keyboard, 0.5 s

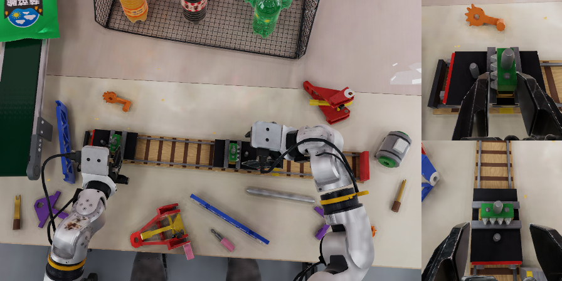R 79 765 188, -70 71 7, 9 0 100, 54. L -216 795 194, 7 52 85, 100 1 -9, 22. Camera 850, 0 97 26, 100 0 0

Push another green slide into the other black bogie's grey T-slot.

L> d1 r1 w1 z16
